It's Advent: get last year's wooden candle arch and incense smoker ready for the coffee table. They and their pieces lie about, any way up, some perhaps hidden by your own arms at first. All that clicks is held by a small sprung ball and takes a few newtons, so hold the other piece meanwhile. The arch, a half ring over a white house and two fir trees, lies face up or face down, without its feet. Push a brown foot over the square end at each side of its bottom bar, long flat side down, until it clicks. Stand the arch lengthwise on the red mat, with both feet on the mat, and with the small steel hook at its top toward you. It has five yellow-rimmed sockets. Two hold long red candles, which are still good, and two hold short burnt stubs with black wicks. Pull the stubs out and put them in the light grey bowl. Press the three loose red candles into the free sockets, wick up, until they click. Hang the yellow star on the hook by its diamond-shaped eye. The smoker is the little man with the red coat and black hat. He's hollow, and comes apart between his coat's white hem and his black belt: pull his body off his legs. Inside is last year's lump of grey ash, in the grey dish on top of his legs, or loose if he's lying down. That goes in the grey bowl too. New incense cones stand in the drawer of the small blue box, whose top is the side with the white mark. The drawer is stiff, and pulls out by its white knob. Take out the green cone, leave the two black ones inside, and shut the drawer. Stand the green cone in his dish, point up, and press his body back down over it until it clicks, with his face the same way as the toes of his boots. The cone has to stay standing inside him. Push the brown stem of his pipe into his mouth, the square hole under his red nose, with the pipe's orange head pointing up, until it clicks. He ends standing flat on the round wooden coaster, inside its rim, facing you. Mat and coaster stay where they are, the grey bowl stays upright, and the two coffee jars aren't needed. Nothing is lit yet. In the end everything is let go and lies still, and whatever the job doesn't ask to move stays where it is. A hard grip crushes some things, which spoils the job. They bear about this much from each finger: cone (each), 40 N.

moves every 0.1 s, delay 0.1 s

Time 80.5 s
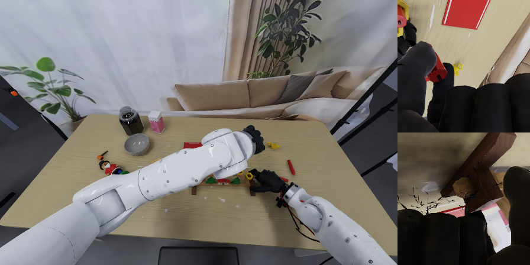C548 R562665325413550501498499400037e606597222 L542612329503600500559498580012e443596280

R500465498501500504500 L466490515500492497494
R498469498501499504500 L467496514500493497494
R496467498501499505500 L467499513499493498494
R494465498501500506500 L466501514499492498494
R494465497502500506500 L465502514499492497494
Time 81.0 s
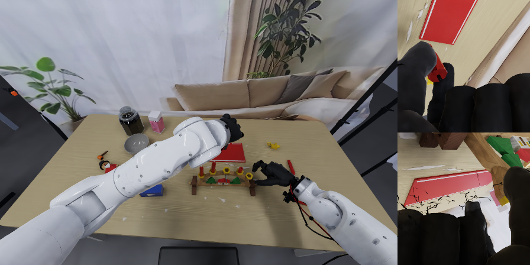C548 R562648325410543502498500400037e612589219 L525607336508600500548496587012e432596279

R496478498501500504500 L477502509499495498494
R495490499501500502500 L478501509500495498494
R492496499501500502500 L472501511500494498494
R491495499501500503500 L464502514499492498494
R494497499 L478501509499495498494
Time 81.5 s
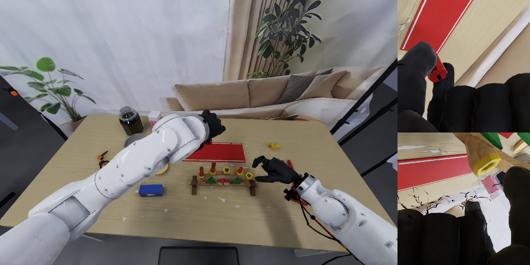C548 R560640324407537503497502400038e613586217 L511607342511599501538495592012e423597275

R497499499 L478501509500495498494
L471501511499493497494
L464502514499492498494
L477501509500495499494
L477501509500495498494
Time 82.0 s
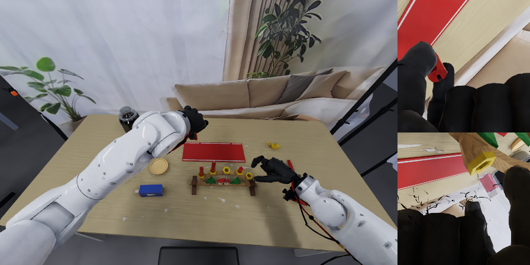C548 R559639324407536503497502400038e613587217 L498607347514599501528495596012e416596271

L472501511499494497494
L464502515499492498494
L477502510500494499494
L476503509500494498494
L470502511499493497494
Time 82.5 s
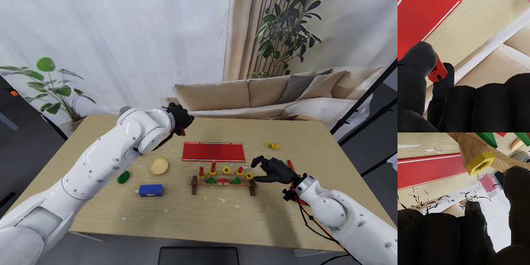C548 R559639324407536503497502400038e613587216 L485607352518598502519494598012e410596268

L463502515499492498494
L476502510499495499494
L476503509499495499494
L470502512499493498494e494501492
L463502515499492498494e493501491
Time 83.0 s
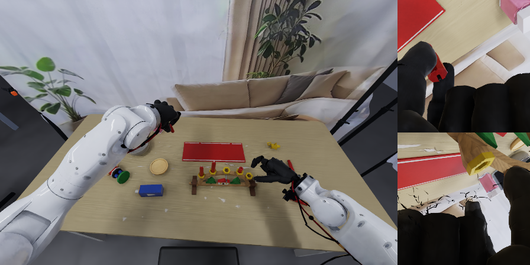C548 R558639324407536503497502400038e613587216 L472607358521598503509495599012e405595265

L476502509500495498494
L476503509500494499494
L470503511499493498494
L463502515499492498494
L475502510499495499494
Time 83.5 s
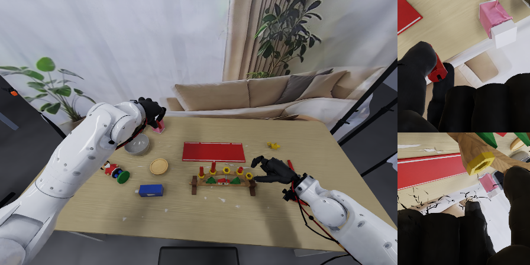C548 R558639324407536503497502400038e613587216 L458607364525597505497495600012e402595262

L476502509499495499494
L470501512500493498494
L462501514500492498494
L476503509499495498494
L476505509499495498494
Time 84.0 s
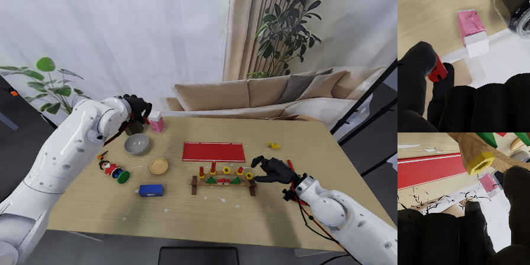C548 R558639324407536503497502400038e613587216 L443607370527596507486497599012e400593261

L471506512499493498494
L465506513499492498494
L468513512500493498494
L470519511500494499494
L476521507499495499494
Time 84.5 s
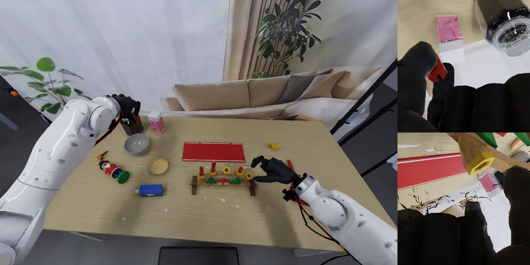C548 R558639324407536503497502400038e613587216 L431610375530595510477497597012e399593260

L481525506499496499494
L483532505499496499494
L485535504498496499494
L488536503499497500494
L490538503
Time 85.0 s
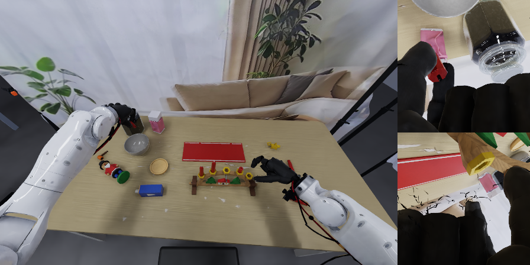C548 R558639324407536503497502400038e613587216 L422623379531594511470498595012e400595259

L491541501498498499494
L493528499
L493527500
L492532502500498500494
L491540501
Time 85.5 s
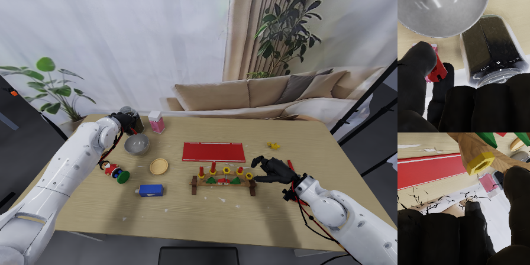C548 R558639324407536503497502400038e613587216 L418638380532594512468499595012e403597259

L493539500
L494535499
L497523499
L498519500499499500494
L499517501
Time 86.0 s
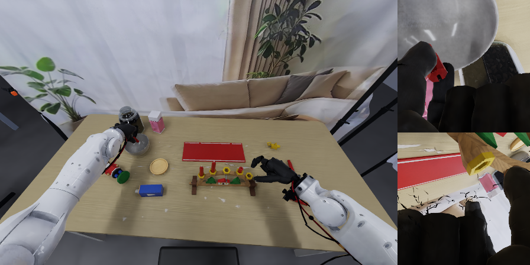C548 R558639324407536503497502400038e613587216 L416653381532594512466500594012e406599260

L499518499
L499511499
L499509499
L500509500
L500510499
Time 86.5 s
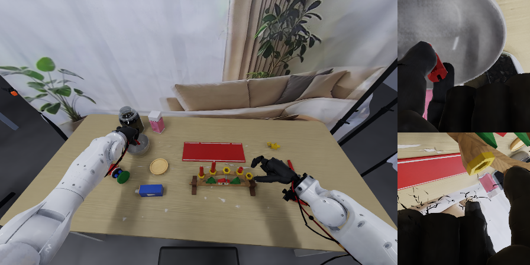C548 R558639324407536503497502400038e613587216 L416659381532594512466500594012e409600261

L500509499
L499509499
L499509499
L499508500
L500505500
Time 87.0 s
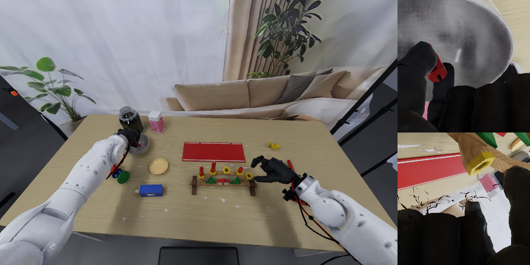C548 R558639324407536503497502400038e613587216 L416663381532594512466500594012e410601262

L500502500
hold
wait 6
L500500500500500500518
L501499500500500500518
L500499500500500500510
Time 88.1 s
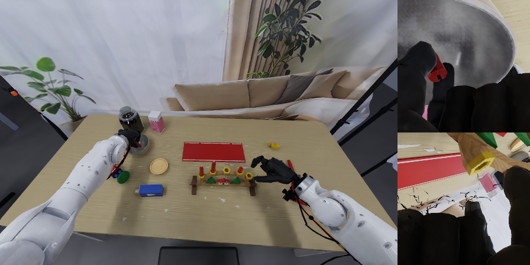C548 R558639324407536503497502400038e613587216 L416664381532594511466500594016e410601262

hold
L500485500
L500469500
L502460499
L506460497501501499500
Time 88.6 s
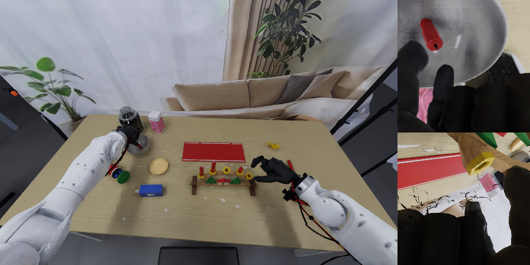C548 R558639324407536503497502400038e613587216 L416654380532594511466501594020e407600260

L517461492501503498500
L524459489501504498500
L531459486500505498500
L533458485501506497500
L535458484501506497500
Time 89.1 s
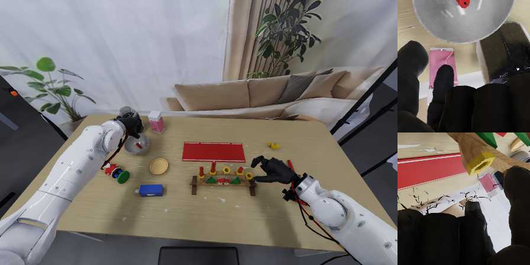C548 R558639324407536503497502400038e613587216 L427636376536593509472502596020e403598256

L534459483501506497500
L536460484501506497500
L536462484501506497500
L534470485501506497500
L532478486501505498500
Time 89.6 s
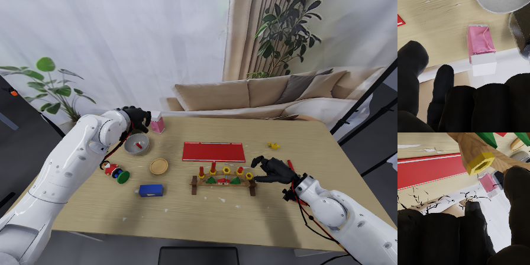C548 R558639324407536503497502400038e613587216 L447615367542591505483502599020e401598256

L529484487500504498500
L531488487500505498500
L532492486501506497500
L533494485500506497500
L533498484500505497500
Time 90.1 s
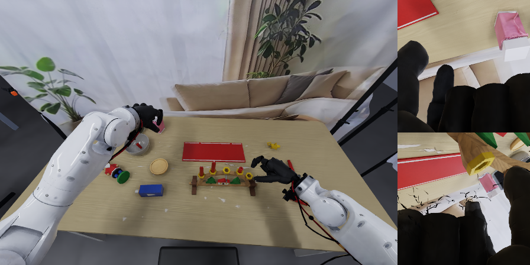C548 R558639324407536503497502400038e613587216 L461610361545589502491502600020e404599257

L534500484500505497500
L535501483500506497500
L522500489500504498500
L521501489500504499500
L527501487500504498500
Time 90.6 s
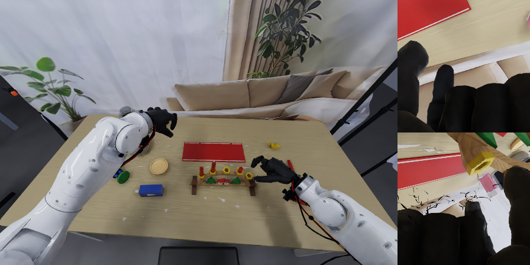C548 R558639324407536503497502400038e613587216 L476610354549587499500501600020e408602257

L535501483500506497500
L522501489500504498500
L522500489500503498507
L528500487500504498507
L535500483500506497500
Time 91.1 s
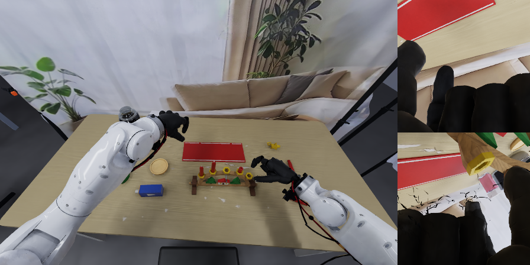C548 R558639324407536503497502400038e613587216 L488610348552585496506501600024e411604257

L521500489500504498500
L521501489500504498500
L528503487500504498500
L535504483499506497500
L522502489499504498500
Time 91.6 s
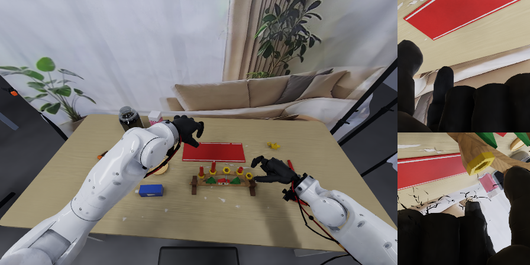C548 R558639324407536503497502400038e613587216 L502610342554583492515500599026e417606258

L521504490500503498505
L527505487500504498505
L534507482499506498500
L520505490500503499500
L520506490500503498500
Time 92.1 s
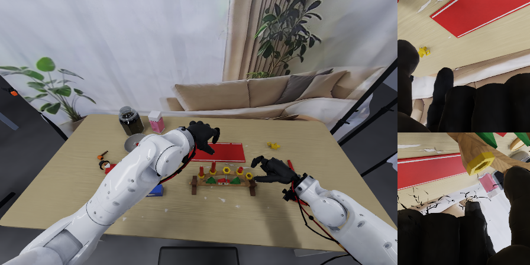C548 R558639324407536503497502400038e613587216 L515612336556582487522500598030e423609258

L526508488500504497500
L533510483499506497500
L520507489499504499500
L520507490499503499500
L524508489500504498500
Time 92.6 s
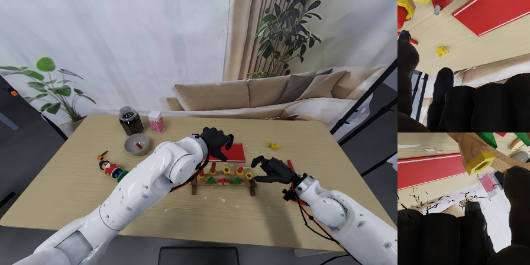C548 R558639324407536503497502400038e613587216 L527614331558579484529499596030e428610258

L527508487500505498500
L521508489500503499500
L512505494
L508507495499501499500
L507509497
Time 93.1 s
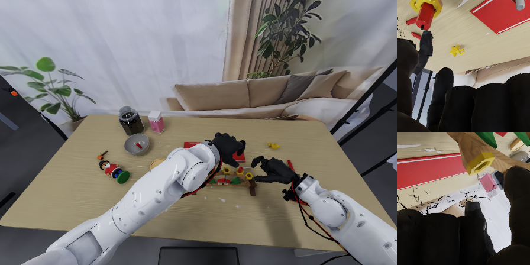C548 R558639324407536503497502400038e613587216 L537617326560578481533497594030e433612257

L508510495499502500500
L507508496
L505507497
L505506497
L505506497500501499500
